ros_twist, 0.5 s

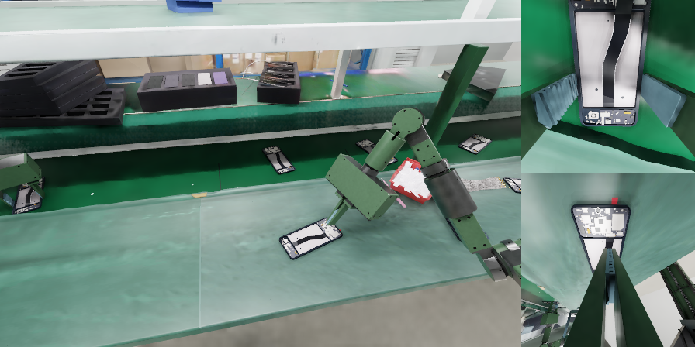R 534 -179 61, -20 40 -89, -89 -45 0, 0. L 656 725 -3, 16 9 -98, 50 -87 0, 70. Base. Camera 138 3 565, 75 0 -66, 1 -100 1

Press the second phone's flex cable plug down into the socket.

right_twist: {linear: {x: 0.000, y: 0.000, z: 0.000}, angular: {x: 0.00, y: 0.00, z: 0.00}}
right_gripper: {position: 0.000}
left_twist: {linear: {x: -0.005, y: -0.001, z: 0.033}, angular: {x: 0.00, y: 0.02, z: 0.00}}
left_gripper: {position: 0.029}
cmd_vel: {linear: {x: 0.000, y: 0.000}, angular: {z: 0.000}}
